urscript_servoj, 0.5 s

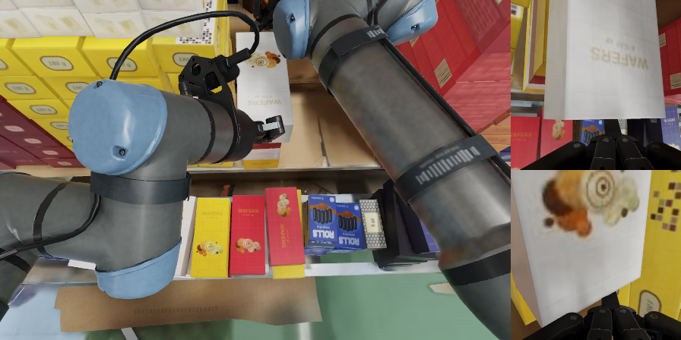R joints -70 -124 -60 -59 121 -150, 775 -19 333, 19 62 -77, 0 78 63, 1. L joints -100 -88 -110 -40 68 -24, 523 -28 317, 41 -46 -79, 0 -86 50, 0. Camera 274 2 751, 39 -2 -92, -3 -100 1
servoj([-1.2220, -2.1678, -1.0433, -1.0357, 2.1100, -2.6115]) # right
rq_move(253) # right
servoj([-1.7512, -1.5425, -1.9150, -0.6998, 1.1893, -0.4241]) # left
rq_move(255) # left

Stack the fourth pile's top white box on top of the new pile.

servoj([-1.2343, -2.2451, -0.9371, -1.0758, 2.1183, -2.6246]) # right
rq_move(255) # right
servoj([-1.7452, -1.6057, -1.8772, -0.6595, 1.1994, -0.4207]) # left
